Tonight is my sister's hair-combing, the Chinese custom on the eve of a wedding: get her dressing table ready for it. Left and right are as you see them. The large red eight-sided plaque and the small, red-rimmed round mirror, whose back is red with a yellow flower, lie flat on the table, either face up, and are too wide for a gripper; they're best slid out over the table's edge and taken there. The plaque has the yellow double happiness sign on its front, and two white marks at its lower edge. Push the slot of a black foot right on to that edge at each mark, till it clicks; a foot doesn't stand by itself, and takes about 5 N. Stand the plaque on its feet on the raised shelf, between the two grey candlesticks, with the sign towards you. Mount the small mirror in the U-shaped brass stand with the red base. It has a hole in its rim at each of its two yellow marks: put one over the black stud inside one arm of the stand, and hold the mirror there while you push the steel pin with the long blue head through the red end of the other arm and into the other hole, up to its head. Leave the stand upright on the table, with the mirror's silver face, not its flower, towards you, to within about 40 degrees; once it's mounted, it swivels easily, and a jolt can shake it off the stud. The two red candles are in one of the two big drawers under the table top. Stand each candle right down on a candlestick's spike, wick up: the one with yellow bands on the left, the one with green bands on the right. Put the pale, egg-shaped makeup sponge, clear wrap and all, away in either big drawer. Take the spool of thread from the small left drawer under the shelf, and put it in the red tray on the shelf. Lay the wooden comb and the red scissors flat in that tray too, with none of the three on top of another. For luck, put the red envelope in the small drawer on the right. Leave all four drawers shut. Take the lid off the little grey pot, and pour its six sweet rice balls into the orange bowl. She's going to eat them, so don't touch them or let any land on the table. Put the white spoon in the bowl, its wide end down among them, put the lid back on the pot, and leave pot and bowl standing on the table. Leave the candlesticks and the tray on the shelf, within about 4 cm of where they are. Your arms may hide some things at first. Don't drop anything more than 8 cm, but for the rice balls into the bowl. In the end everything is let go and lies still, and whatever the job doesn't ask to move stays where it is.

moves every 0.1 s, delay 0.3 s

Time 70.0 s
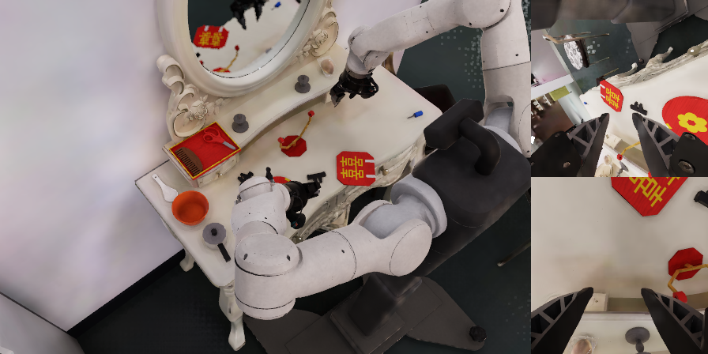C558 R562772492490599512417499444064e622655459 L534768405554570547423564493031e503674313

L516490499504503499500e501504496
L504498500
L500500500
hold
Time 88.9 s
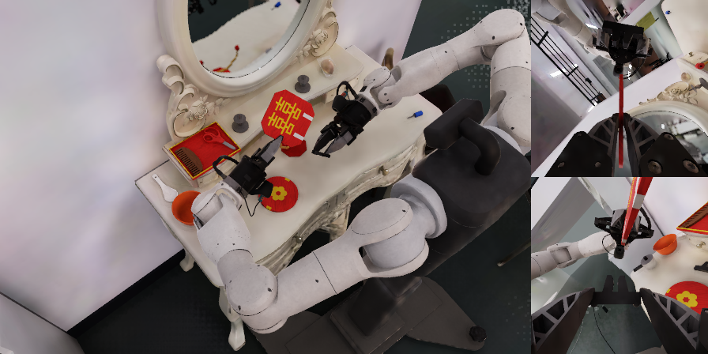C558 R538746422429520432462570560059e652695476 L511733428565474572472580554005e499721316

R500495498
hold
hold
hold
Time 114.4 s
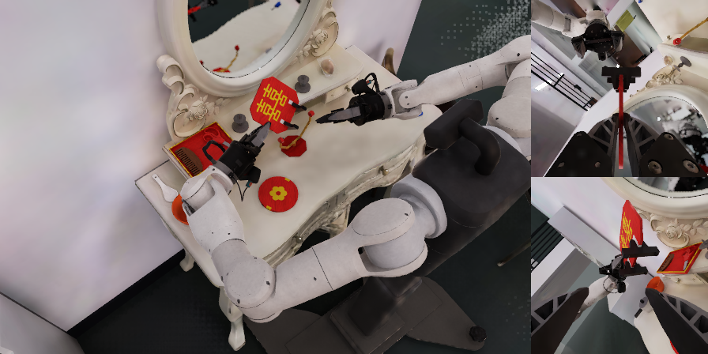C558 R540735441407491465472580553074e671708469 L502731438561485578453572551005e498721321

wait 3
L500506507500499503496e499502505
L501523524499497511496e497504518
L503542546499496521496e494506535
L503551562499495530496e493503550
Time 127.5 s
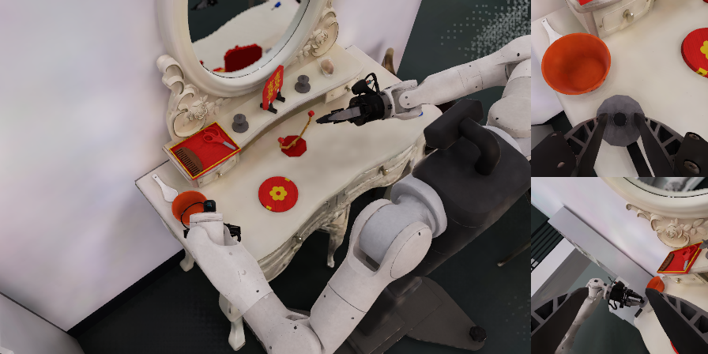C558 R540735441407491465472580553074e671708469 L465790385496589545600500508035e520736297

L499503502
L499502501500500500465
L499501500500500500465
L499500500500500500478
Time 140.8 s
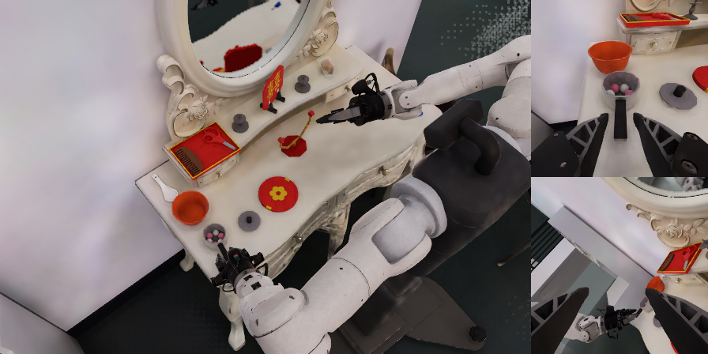C558 R540735441407491465472580553074e671708469 L473794371459557571587500549033e512685293

L498502504
L498502505
L497502505
L497502504
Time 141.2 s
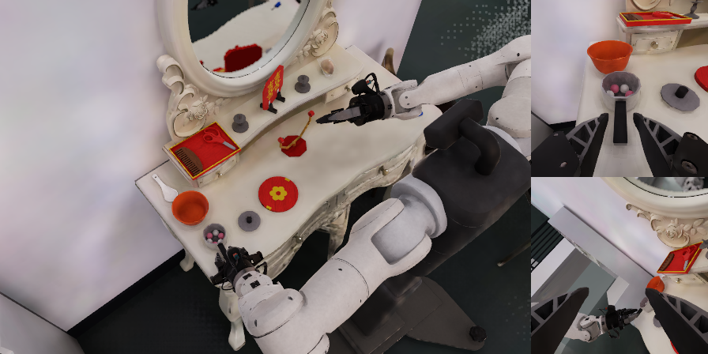C558 R540735441407491465472580553074e671708469 L472795372459557571587500549033e512687294

L497502504
L498501503
L499500502500500500467
L499500501500500500467
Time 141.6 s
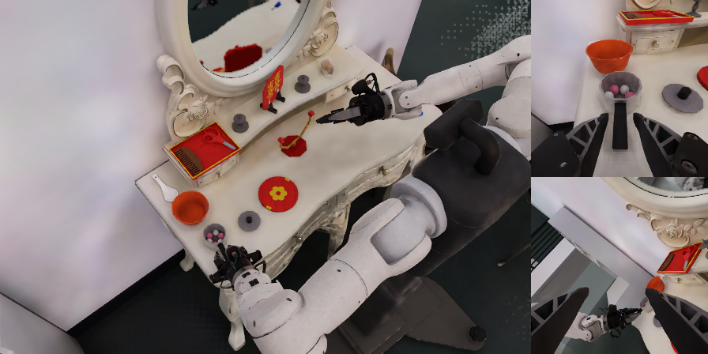C558 R540735441407491465472580553074e671708469 L471796373459557571587500549033e511688294

L499499501500500500480
L500499501500500500485
L500499501500500500485
L500499501500500500485
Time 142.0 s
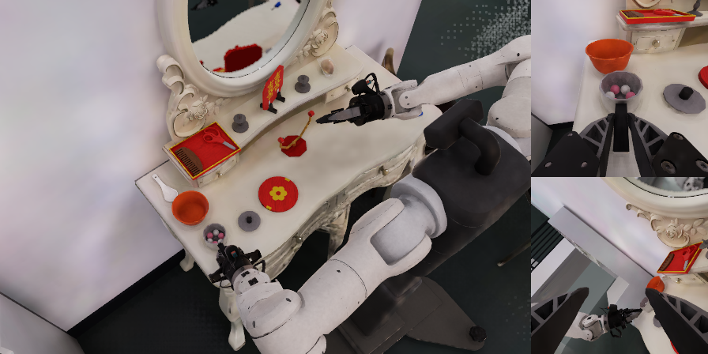C558 R540735441407491465472580553074e671708469 L471797373459558571587500549016e511689294

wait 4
L500485501
L500471501
L498464503
L499466503
L493473506500504502490
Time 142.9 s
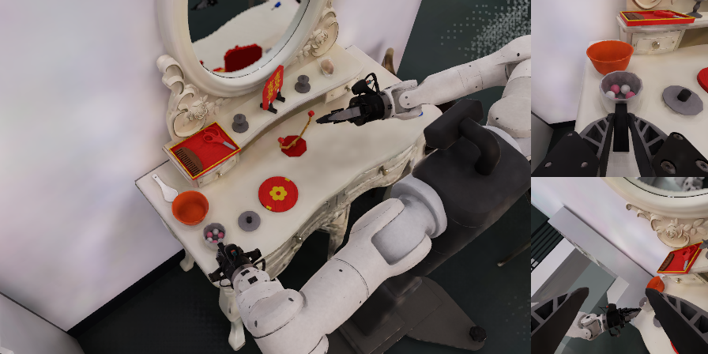C558 R540735441407491465472580553074e671708469 L471793373459558570587500550016e512686293

L488479508499508504490
L484487507498508505490
L483493505497507505490
L485497506498508505490
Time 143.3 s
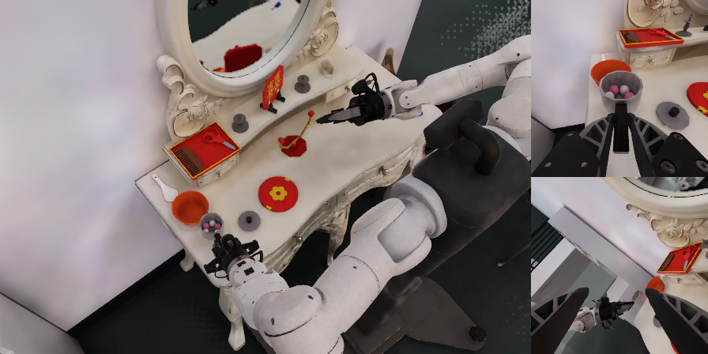C558 R540735441407491465472580553074e671708469 L469781375462558572589501546016e517677292

L485497506498507505490
L485498505498507504490
L486498506498507504490
L484498506498507505490
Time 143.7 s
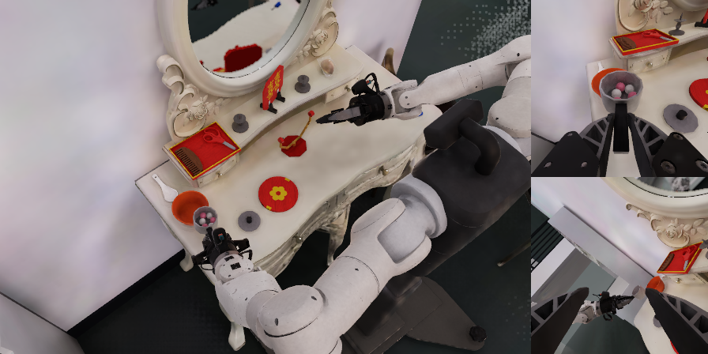C558 R540735441407491465472580553074e671708469 L463778377466558574593509536016e516678292

L485498506498507504490
L489499504499504503490
L489499504499504503490
L488499506498506504490
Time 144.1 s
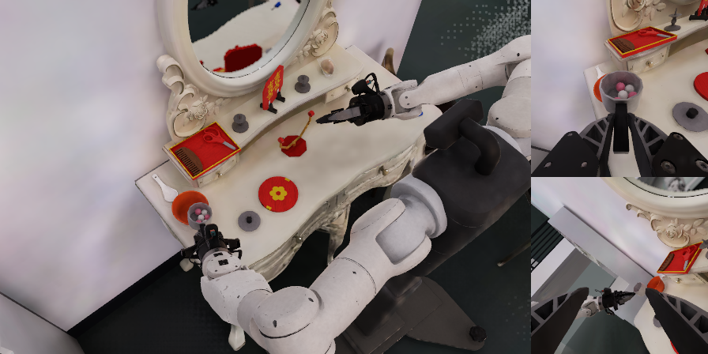C558 R540735441407491465472580553074e671708469 L459778379470559575595515527016e515681293

L484498506498507505490
L484498506498507504490
L488498503499505503490
L488497504499505503490
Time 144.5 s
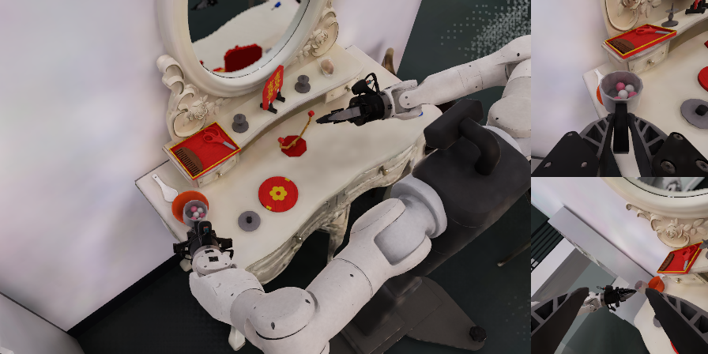C558 R540735441407491465472580553074e671708469 L454778382474560576596520517016e513684293

L488499505498506504490
L484497506498506505490
L485498505498506504490
L488498504499504503490
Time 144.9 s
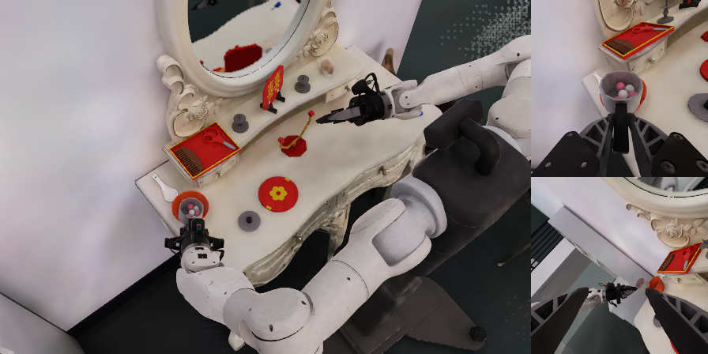C558 R540735441407491465472580553074e671708469 L449777383478561576597525508016e511688294

L489498504499504503490
L489498505499505503490
L488498505499505503490
L489498503499505503490
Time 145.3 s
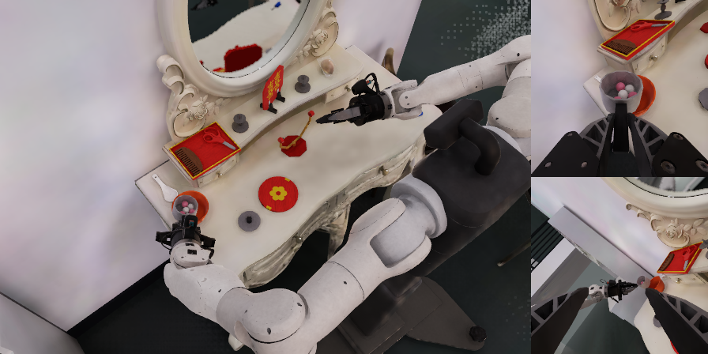C558 R540735441407491465472580553074e671708469 L445777385481562576596529499016e509692295

L490498503499504503490
L490498504499503502490
L493499503500503501490
L493498502500502502490
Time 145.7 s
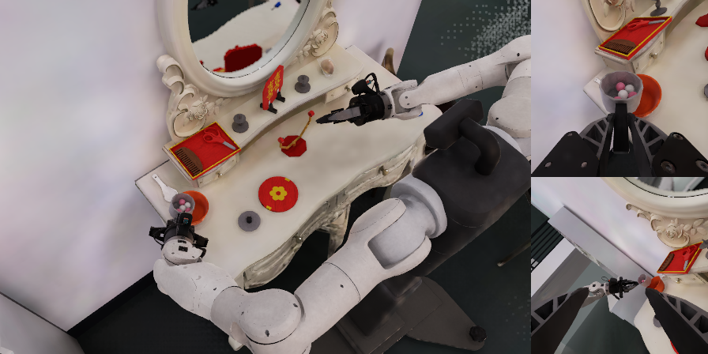C558 R540735441407491465472580553074e671708469 L441777387485563576594533492016e507697297

L493499502499502502490
L494498503499503502490
L494499503500503502490
L494498503
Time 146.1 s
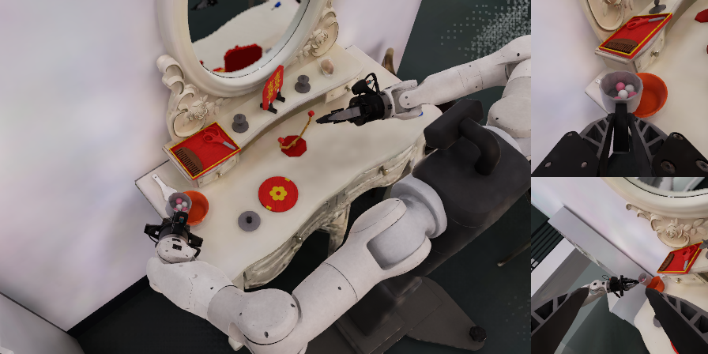C558 R540735441407491465472580553074e671708469 L438777388486564576593535487016e506700298

L495499502500502501490
L495499502499502502490
L494499502499502502490
L495498503500502501490
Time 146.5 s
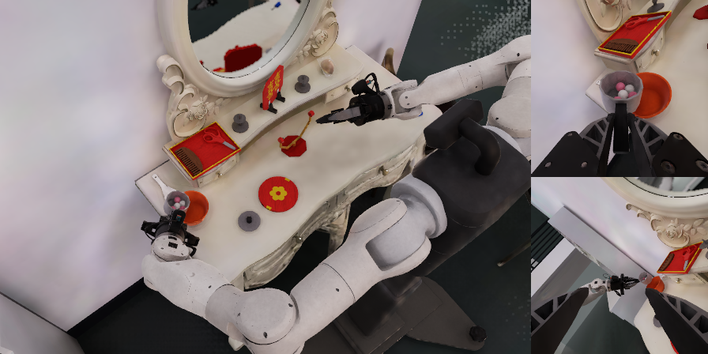C558 R540735441407491465472580553074e671708469 L437777389488564576592536484016e505702299

L494498502500502501490
L494499502500503502490
L494499503500503502490
L495499502
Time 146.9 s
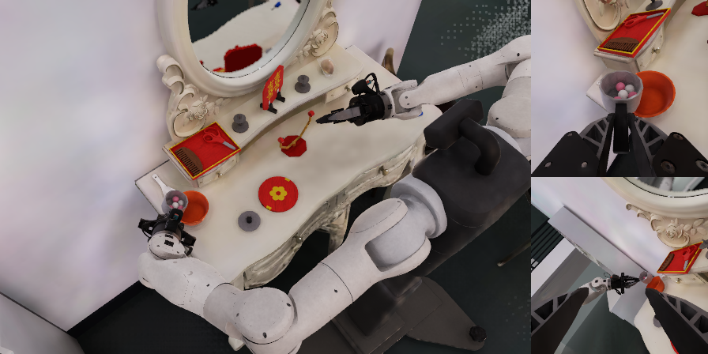C558 R540735441407491465472580553074e671708469 L435776389489565575591538480016e505705301

L497498501
hold
hold
hold
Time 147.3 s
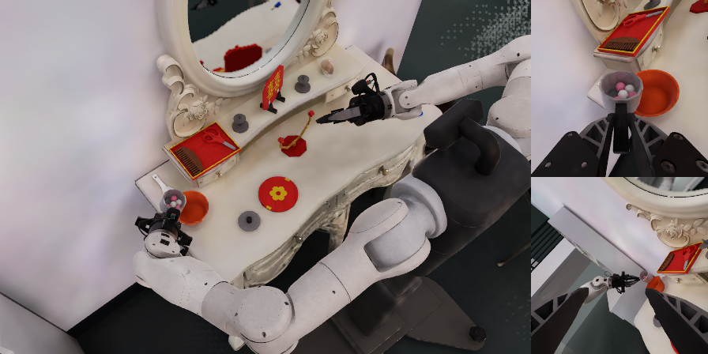C558 R540735441407491465472580553074e671708469 L433776390490565575589539478016e504707302

L501497502498500505490
L502495502496500510490
L505496501496501514490
L506498501496501517490
L507499501496501518490
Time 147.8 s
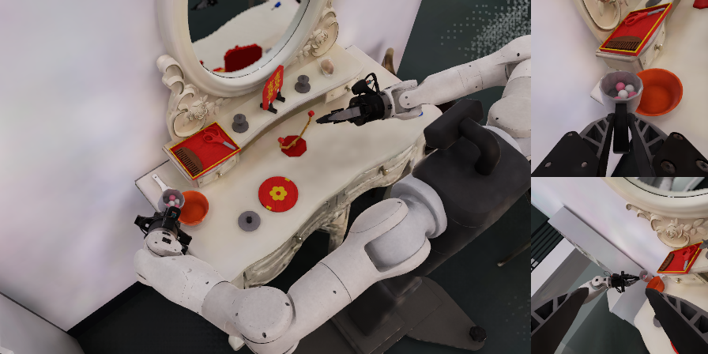C558 R540735441407491465472580553074e671708469 L432775390486566574587544477016e504706301

L509499502497501517490
L509500501497501517490
L509501501496500518490
L510502501496500518490
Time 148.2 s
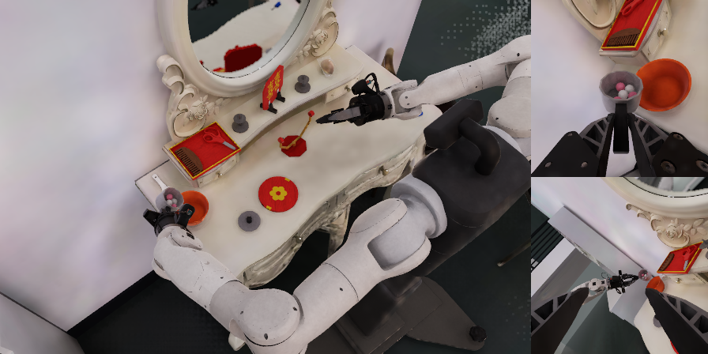C558 R540735441407491465472580553074e671708469 L433773390470564571573563475016e507698297

L511502502497501518490
L509503501497501517490
L509504501497501515490
L508504501497500514490
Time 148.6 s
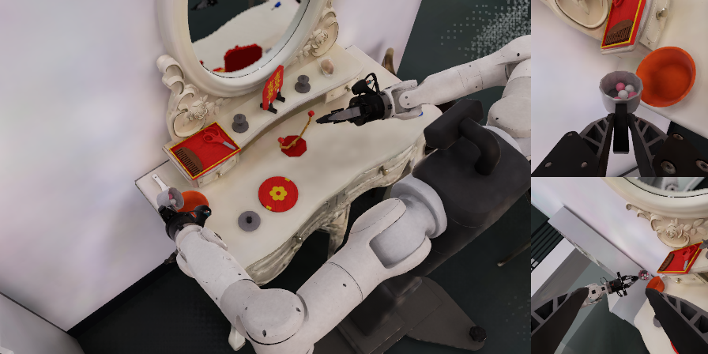C558 R540735441407491465472580553074e671708469 L435772391455558568557577472016e508694296

L508504501497500513490
L509505502498501513490
L508505501498500514490
L508506501497500512490
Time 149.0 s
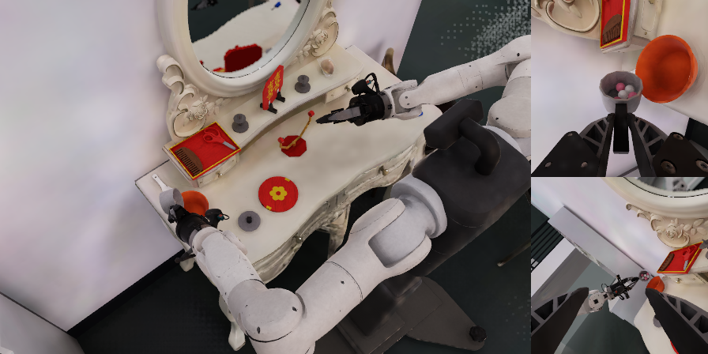C558 R540735441407491465472580553074e671708469 L437772391441547565534588467016e508694296

L508505501498501511490
L507504501498500511490
L507506500498500511490
L505503501499501506490
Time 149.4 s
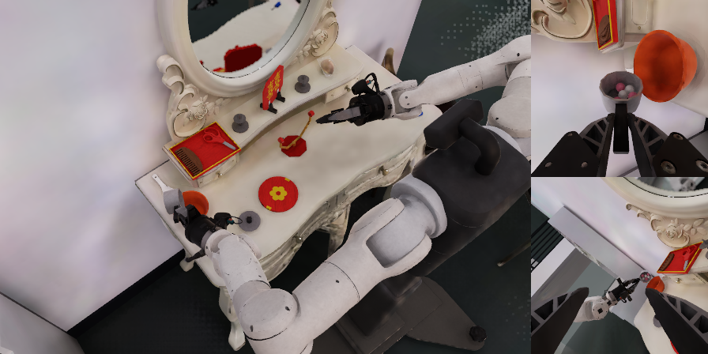C558 R540735441407491465472580553074e671708469 L440773392433537564516592464016e507698297

L504503499498500506490
L503500500498500509490
L505503501499500507490
L504502500499500507490
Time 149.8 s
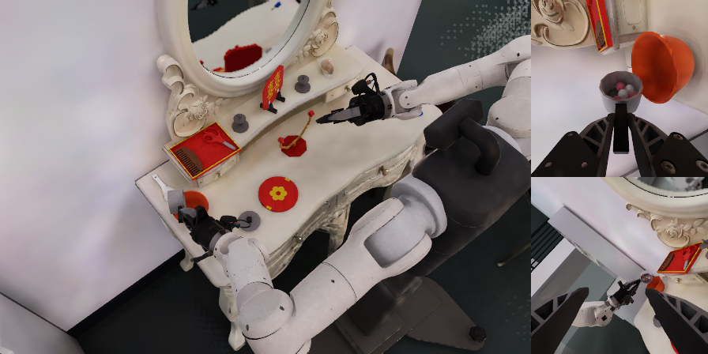C558 R540735441407491465472580553074e671708469 L442774392429530564506592462016e506701298

L505501500498500508490
L506502499498500509490
L504502499499500505490
L503504499499500505490
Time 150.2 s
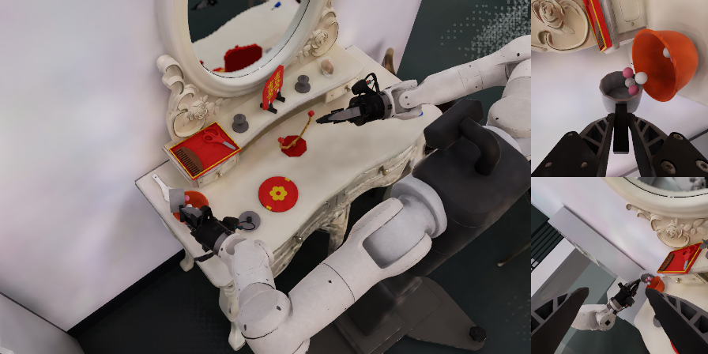C558 R540735441407491465472580553074e671708469 L443774392425522563494592460016e506705299

L503502500498500508490
L506503500498500509490
L505502500498500509490
L505503500498500509490
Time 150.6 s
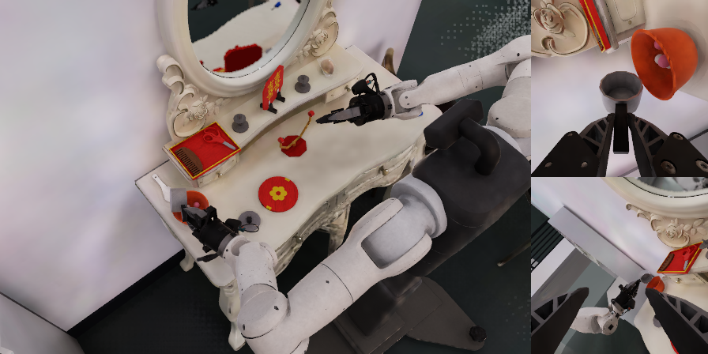C558 R540735441407491465472580553074e671708469 L444774393423515562484590459016e506708299

L504503499499500508490
L503503499499500504490
L501502499
hold
